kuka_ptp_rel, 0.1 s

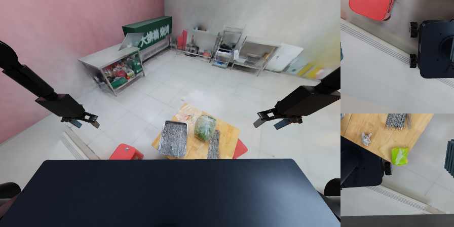R joints 30 2 -112 106 117 33, 328 -437 653, -1 4 -100, -8 -100 -4, 84. L joints -22 8 -111 79 -110 151, 366 423 596, -1 0 -100, -3 -100 0, 84. Torso joints 351. Base. Camera 110 -1 1035, 61 0 -79, -1 -100 0

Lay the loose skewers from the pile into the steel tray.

SET_base({forward 4.3, left -2.3, turn_left 0.52})
